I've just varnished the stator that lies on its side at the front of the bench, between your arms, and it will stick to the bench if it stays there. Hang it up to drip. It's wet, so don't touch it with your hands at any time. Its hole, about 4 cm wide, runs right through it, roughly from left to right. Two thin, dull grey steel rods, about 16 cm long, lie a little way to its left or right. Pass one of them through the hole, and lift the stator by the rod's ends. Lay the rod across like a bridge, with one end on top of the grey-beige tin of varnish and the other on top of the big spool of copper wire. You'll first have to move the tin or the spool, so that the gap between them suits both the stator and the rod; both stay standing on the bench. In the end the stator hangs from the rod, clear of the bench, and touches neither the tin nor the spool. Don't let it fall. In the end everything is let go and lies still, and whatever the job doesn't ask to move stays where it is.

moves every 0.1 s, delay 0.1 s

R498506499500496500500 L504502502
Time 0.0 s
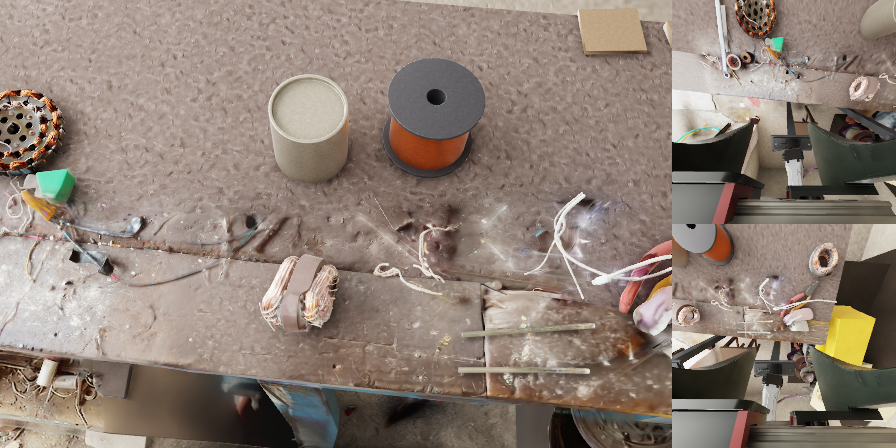C565 R591639319502589545600498500087 L413639319501590543600498503087

R497511497501493501500 L508504504501499500500
R493519495502486502494 L520509510503497501500
R489519491505481503494 L529511515506494501500
R490514490506481503500 L528509511506493501500
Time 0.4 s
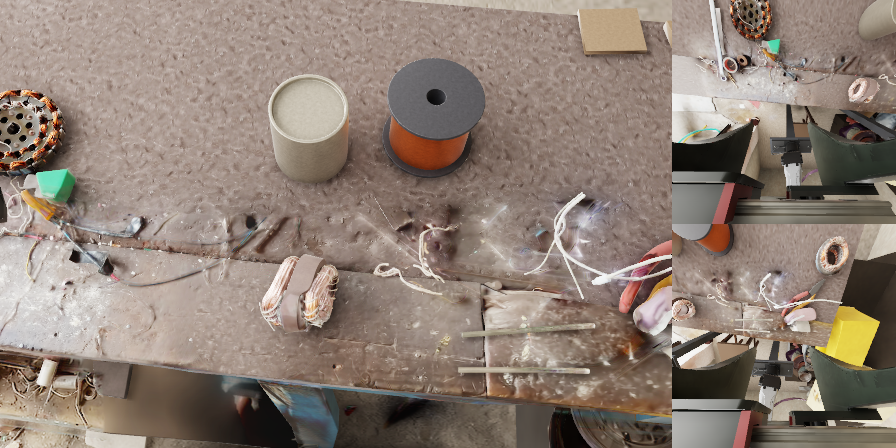C565 R590646319498591542600499507084 L418642322501590543600498501087

R490512491506481503500 L527506509507490501500
R489513494506481503500 L528506511509489501500
R489516494505480503500 L532508513509489501500
R491510495505485502500 L521505507507489500500
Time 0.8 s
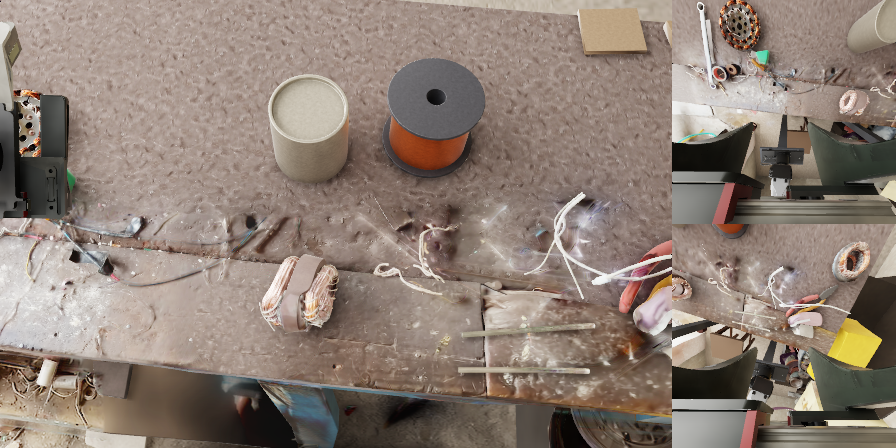C565 R588653316488590543597502523082 L429647327498587548600500504087

R491509496506485502492 L520505508507489501494
R491511496506484503492 L523506513508489501494
R490515494506482503495 L531509515509489501500
R491509496506485503500 L521507511506490501500
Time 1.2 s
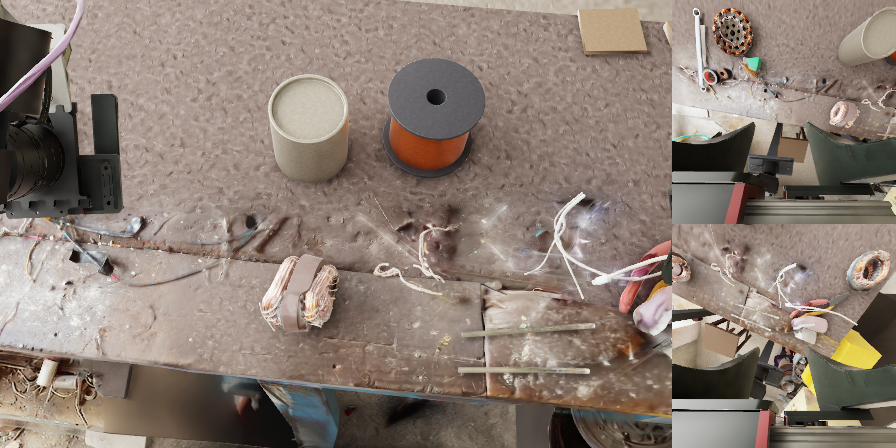C565 R586659314480589541593503537075 L439651331495584554600500510081

R491509496506485503495 L520512513505489501500
R491510496507484503500 L523513517506489501500
R490515495506482503500 L531516519507490502500
R491509497506485503500 L522512514505491502500
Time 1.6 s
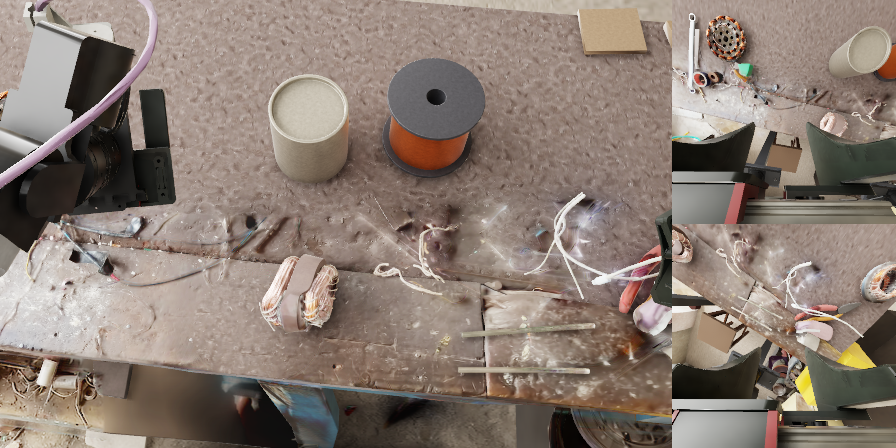C565 R584665312473588539587505550070 L448655336490581558599500516081

R491509497507485503500 L521512514506490502500
R491511497507484503500 L523511517508490501500
R490516495507482504500 L531514519509490501500
R492509498507485503500 L521512513506491502500
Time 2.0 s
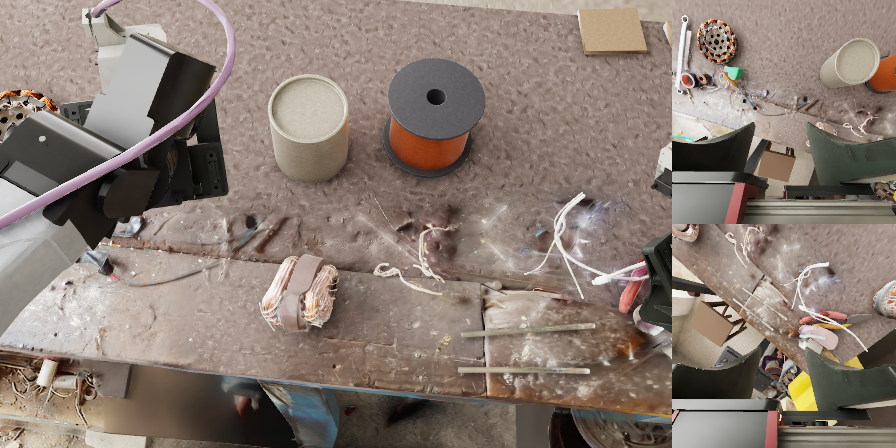C565 R582671310465587535578506562070 L457660341486577562598501521081

R491509498507485503492 L521510514506491502494
R490511499507484504492 L525507518509490501494
R490517496506482504495 L534507523511490500500
R492511499506486504500 L527500520510492499500
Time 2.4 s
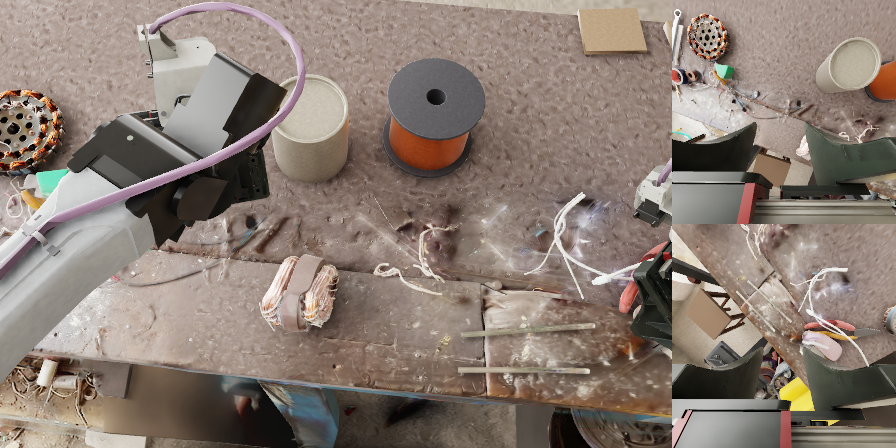C565 R581677309459585531569506573063 L465667344479575562596504527076

R492512499506485504495 L526497521511491499500
R491515499506484504500 L529495523512491499500
R490521497505483505500 L537500526513491499500
R492515499505487504500 L528500519511493499500
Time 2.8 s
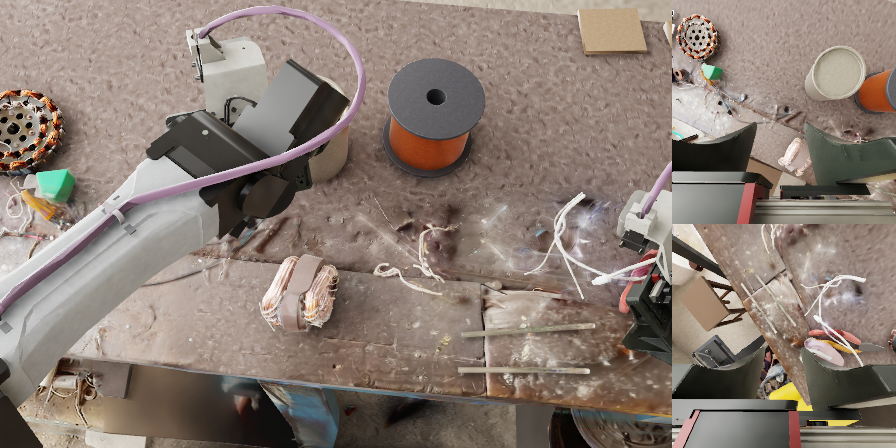C565 R579682307453584527557506582059 L475671349475571565594504533076

R492514500505486504500 L527501519511492499500
R492515499505485504500 L530498522512491499500
R490520497505483505500 L537500525513491499500
R492515499505486505500 L527502517510493500500
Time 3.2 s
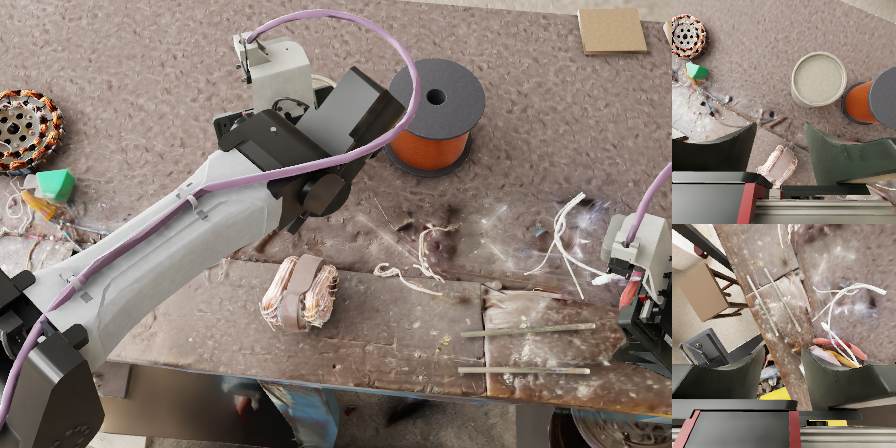C565 R577689305448583521545506589059 L484675354470567568592502538076

R491516499505484505492 L526502517510493500494
R490518499506483505492 L527498519511492500494
R489521497505483505495 L530499521512493499500
R491512499505488504500 L522499513509495499500
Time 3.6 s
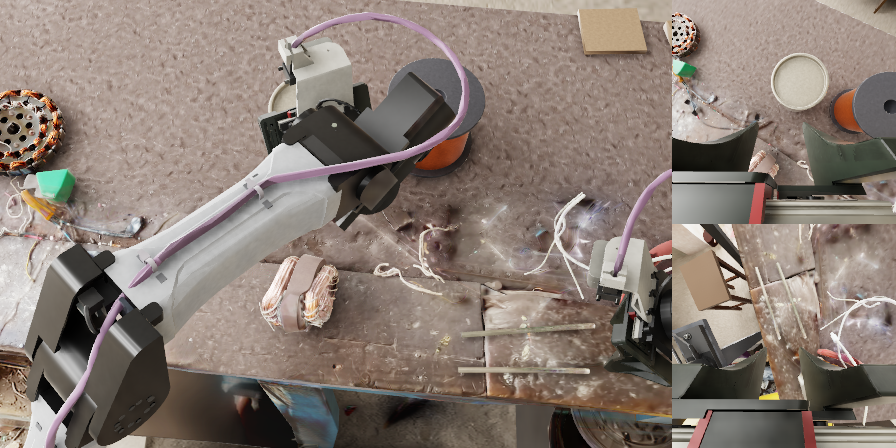C565 R576695304443581513531506595051 L493680359466563570590502543070

R491511499505488504500 L513496508507496499500
R491512500505487505500 L509490508507496498500
R490515498504487505500 L509490508507497498500
R490513498504488505500 L508493506506497499500
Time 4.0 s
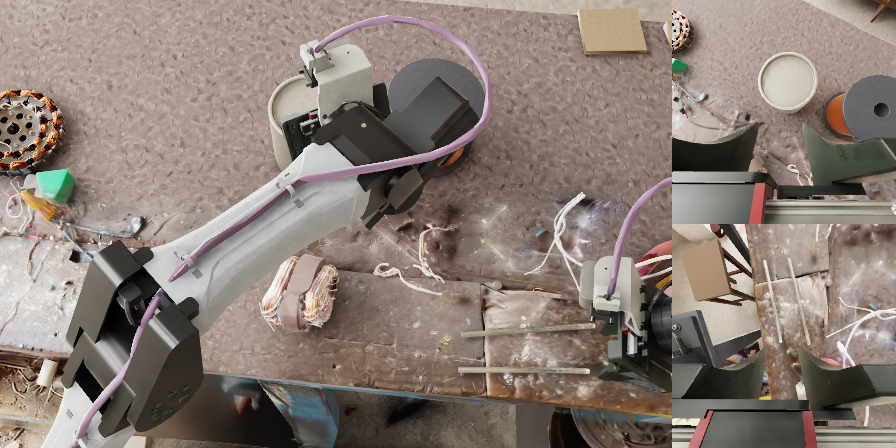C565 R575700303440580508520505598051 L496681361464560571589500546070

R490510499504489504500 L508496504505498500500
R491506500504492504500 L507495504505498500500
R491505500503493504494 L507494503504499500500
R491505500503493504494 L505493503504499500500
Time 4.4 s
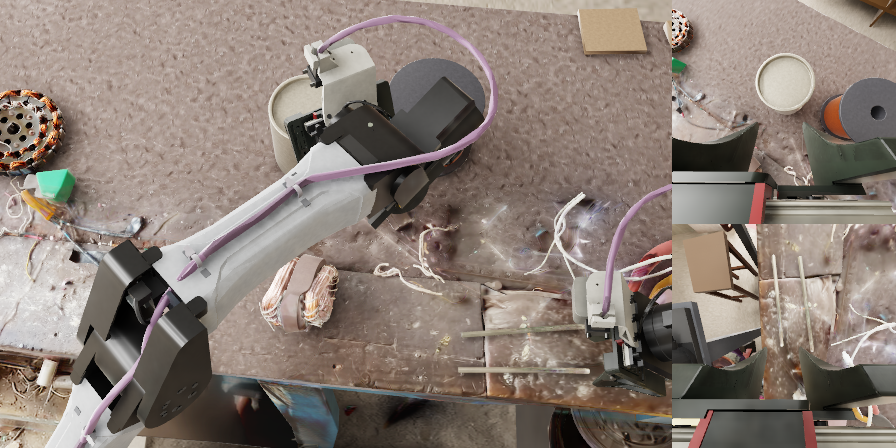C565 R574704302439579504511503599050 L497682362463559571588500547070

R491507500502493504500 L505493503504499499500
R490508499502492504500 L505493502504499499500
R491505499502494504500 L505493502504499499500
R492502500502496503500 L504494502503499500500
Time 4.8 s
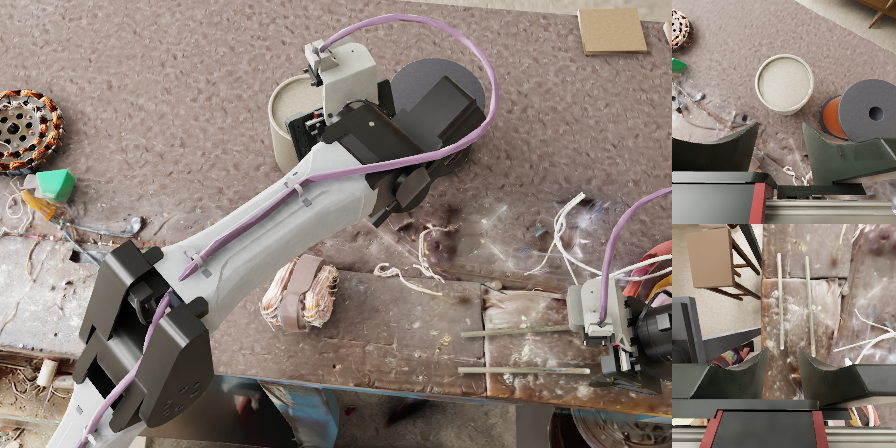C565 R574706301438578501505503600045 L498681362463559572588499547070

R493500501503498503500 L503497501
R494500501502498503500
R494499501502499503500
R494499502502499503500
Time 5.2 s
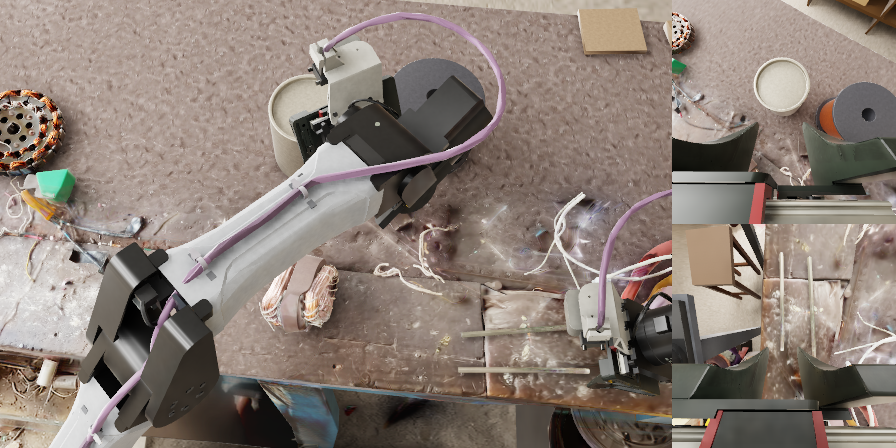C565 R573707301438578500503502600045 L499680363462557573588498548070

R494499501501499503500
R496499500
R498499501
hold
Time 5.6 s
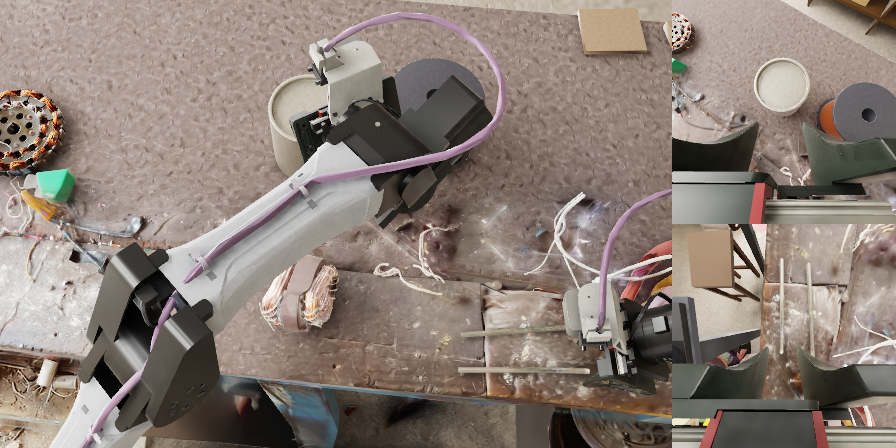C565 R572706302436577501502501600045 L499680363462557573588498548070

hold
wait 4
R501504500 L499505500
R501508500 L499510501
R500512498500499500500 L498519501
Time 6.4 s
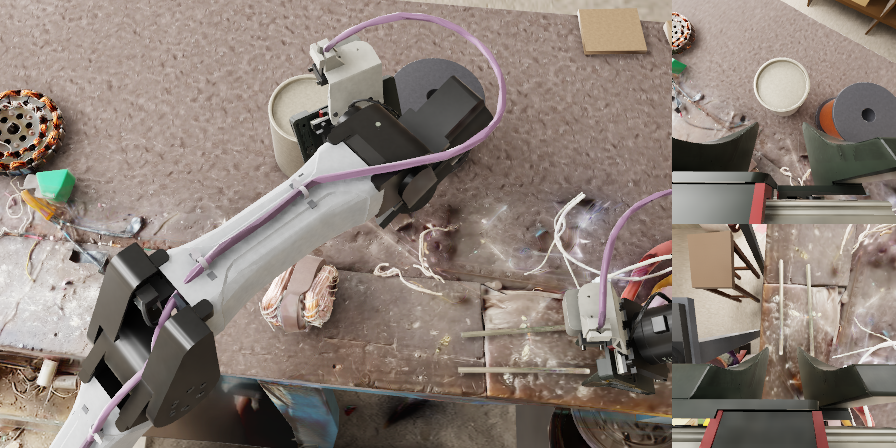C565 R572707302436576501502500600045 L499680363462557573588497548070

R499513495 L495528499
R499509495499499500489 L493531498
R500505496499499500489 L493530498
R500502497499500500486 L492529499
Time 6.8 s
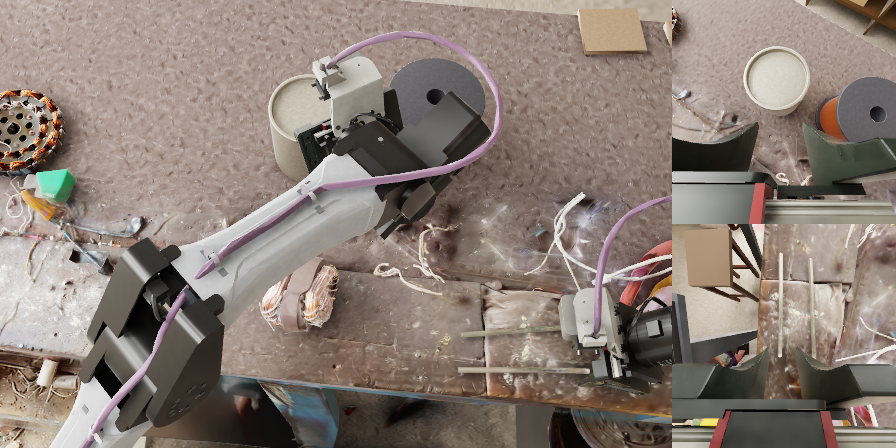C565 R572710302435576501501500600038 L500688364463557574588495548070

R500502497499500500492 L491529500
R500501498499500499469 L489528502
R500501498499500499473 L486527504497500503500
R500501498499500500489 L485524507497501503500
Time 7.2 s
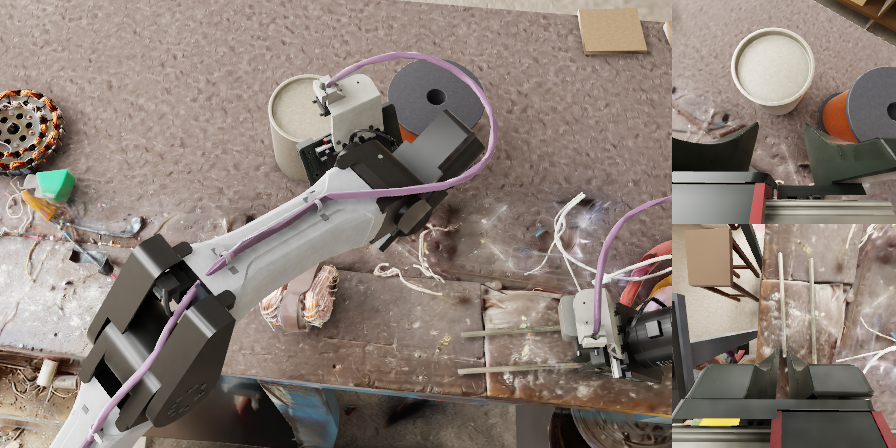C565 R572710302435576500501500600011 L501694365464556575588493547070

R501501498499500500491 L483523508496501504500
R501501498499500499491 L480521509495500504500
R501501499499500499491 L481519508495500504500
R501495499 L482517508495501503500
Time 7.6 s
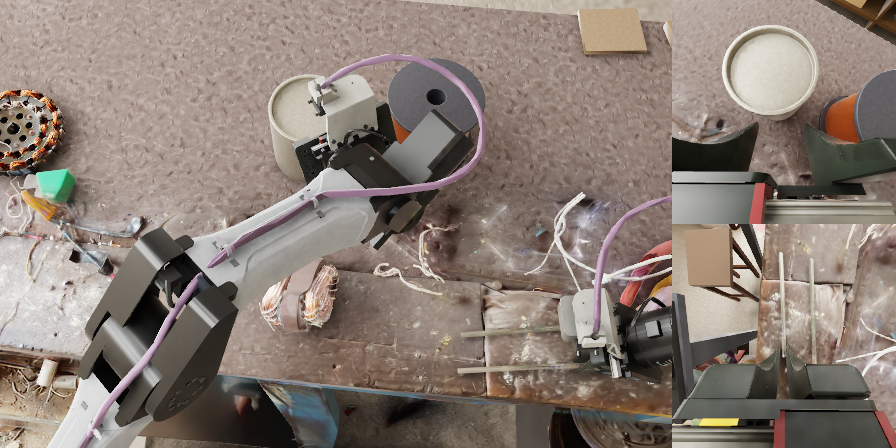C565 R572710302435576500501500600010 L499697368464555575588493547070

R501489499 L481515508495501503500
R499482501 L478513508495501503500
R497475507503501499491 L476512508495501503500
R489475517505502499491 L475510508495501503500
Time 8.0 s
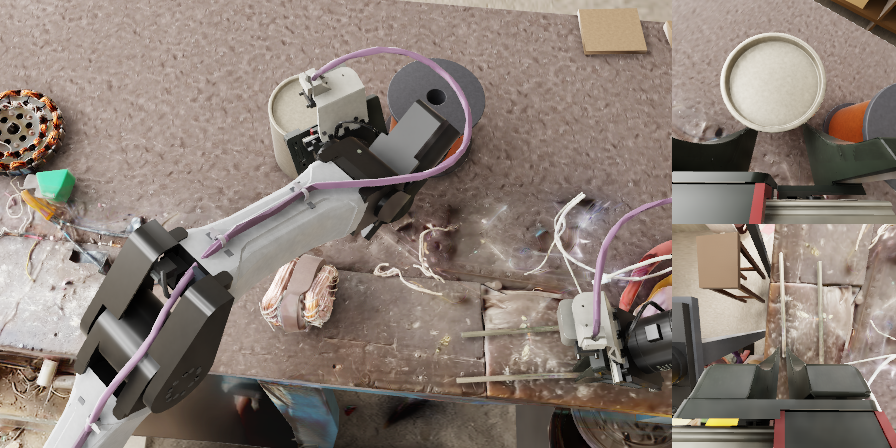C565 R571709299435576496500505600010 L496699371464555575588493547070

R480478523506504500491 L473507509496500503500
R472483525504506501491 L472503510497500502500
R468484525502508502491 L470502510496500502500
R466485523501509503491 L468501510496500502500
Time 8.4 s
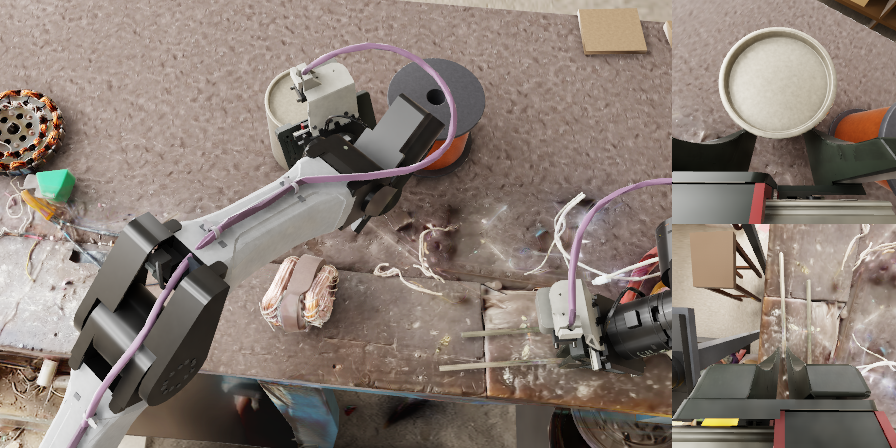C565 R565707303437577498499501600010 L493701374464556575588494546070

R466485523500510504491 L466497511497499502500
R465484522500510505491 L466495511497499502500
R466484520499509505491 L467493510498499502500
R475485515498508504491 L472492508
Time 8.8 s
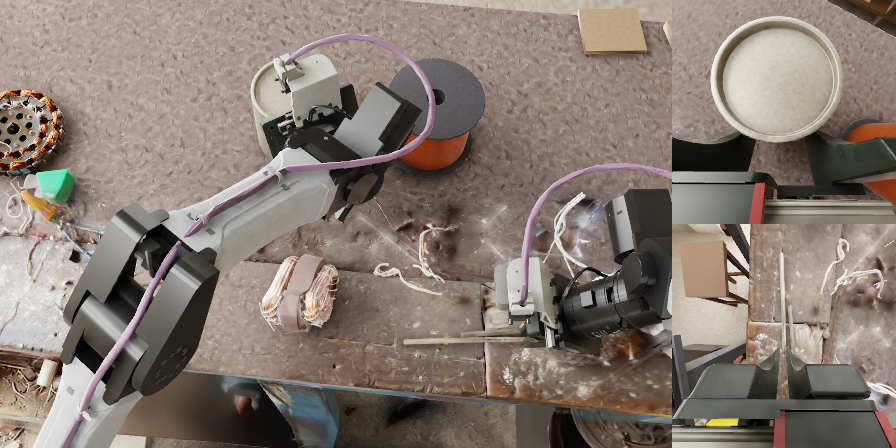C565 R554707309436577503504499600010 L488703378464557574588495547070

R479486514498507504491 L475491505
R480486517500507504491 L477489504
R479487518501505503491 L477489504
R481488516500505503491 L477489504
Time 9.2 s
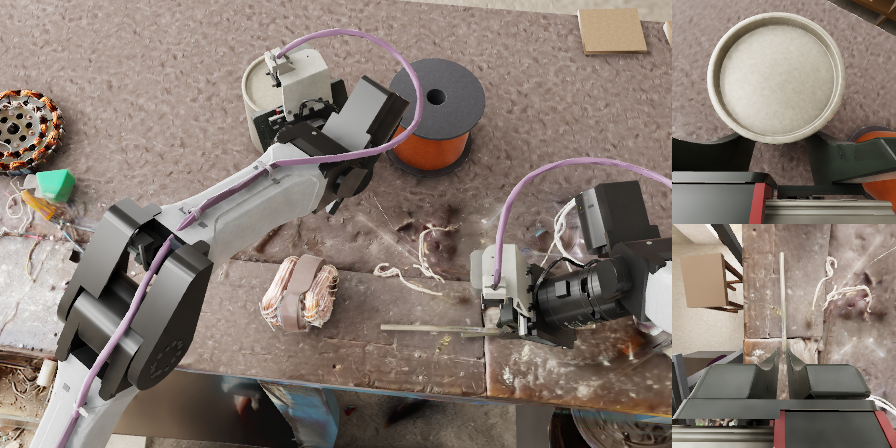C565 R548706312435576505508501600010 L486703380464557574589496546070

R484489515500504502491 L478489503
R487488515501504502491 L480488502
R488488516502504502491 L481488501
R489488516502503502491 L481488501
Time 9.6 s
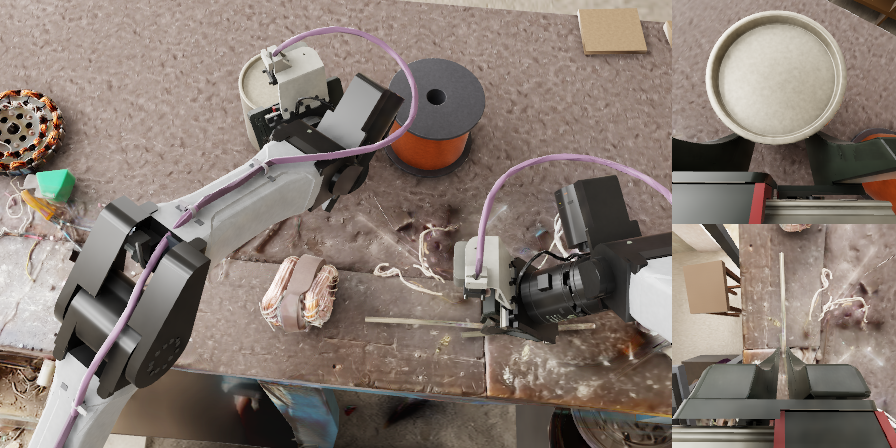C565 R543706313435575505511502599010 L485703380464558574589496546070

R489489516502503502491 L481488501
R490489515502503501491 L484488502
R492489514502502501491 L490488502
R494489513502502501491 L497489501
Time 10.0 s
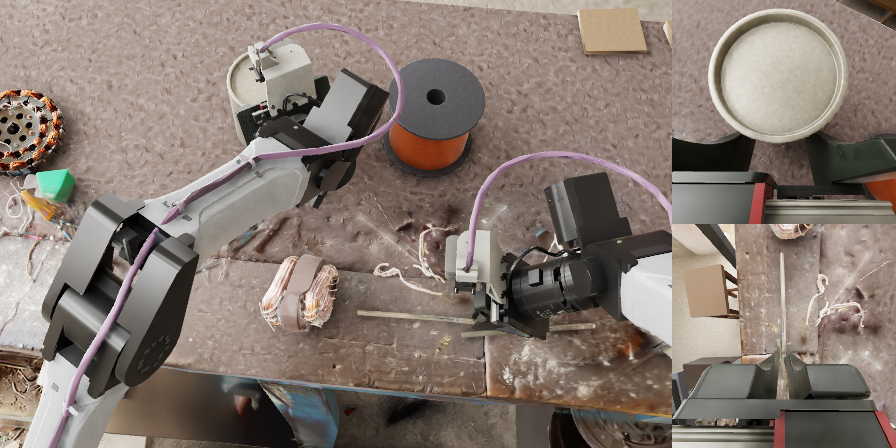C565 R541706314434575506512503599010 L480703380463559572588498547070

R496488513503502501491 L502490500
R496488513504501501491 L503492501
R496488513504501502491 L503496500
R496488513504501502491 L503499500
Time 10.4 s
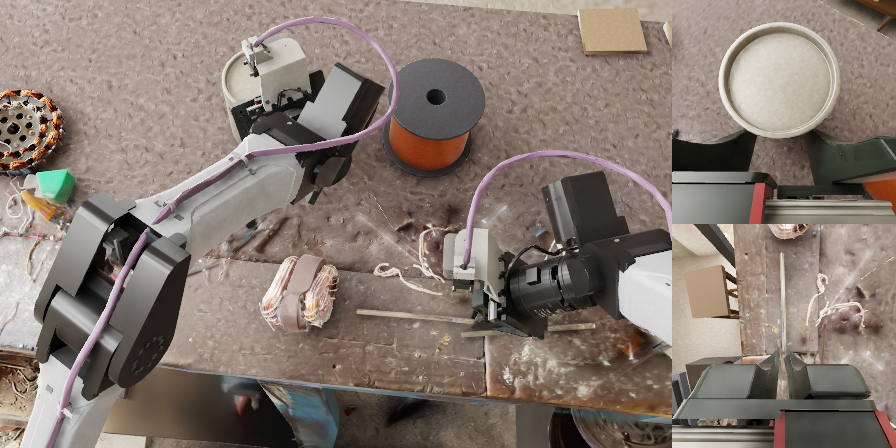C565 R541706314435575506513504599010 L479701381463558573588497547070

R496490510503501502491 L503499500
R498493506 L503499500
R498496502 L502499500
R499497501
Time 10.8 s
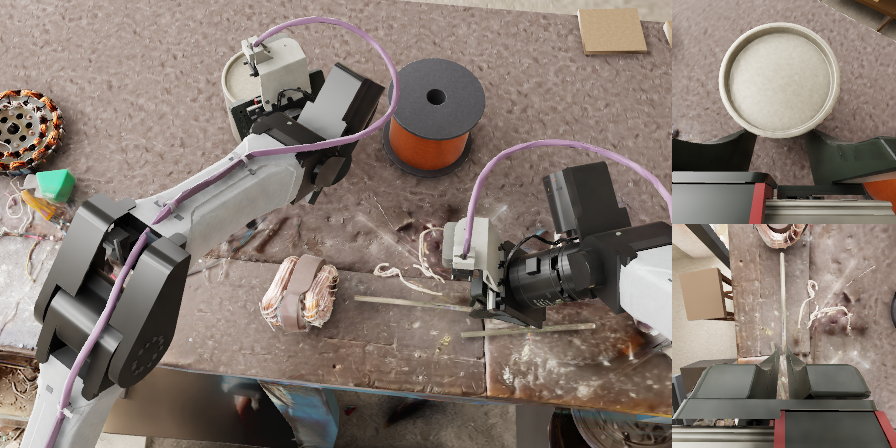C565 R540704317434575508514501599010 L479701381463558573588497547070

R499498500
R499498500
R499498500
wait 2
R497498500 L505492494500506500500
R495498499 L509485487499511501500
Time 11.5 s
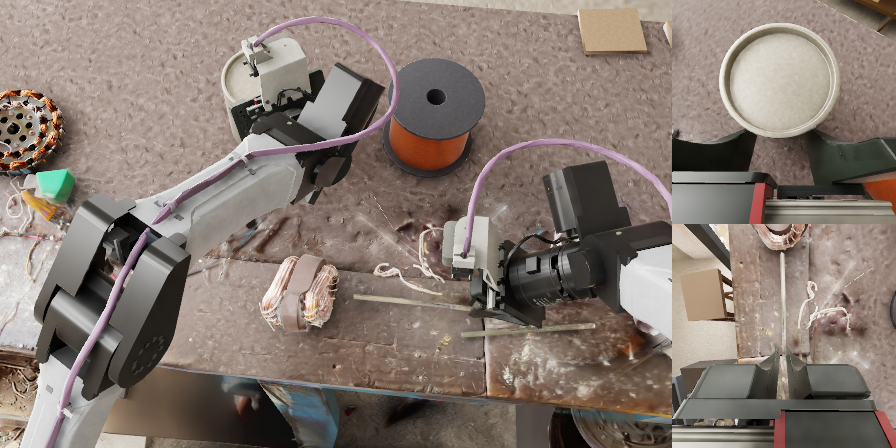C565 R540704317434574508514502599010 L479700381463557573588497547070

R492497499500501500491 L511481478497519502500
R492497498 L515483473495525502500
R491497499 L513496470491529504500
R490498500 L511508470489532505500
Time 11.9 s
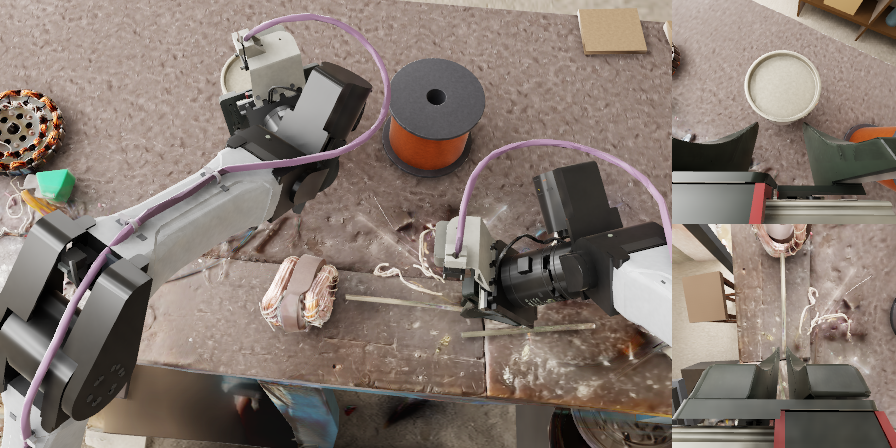C565 R537703317433574508514502599010 L479689377472553580593494537070

R489498501 L508519472488533506500
R488499502500503498491 L505522473488534506500
R488500503500503498491 L504522474489535505494
R489501503500503498491 L500520476489535504494
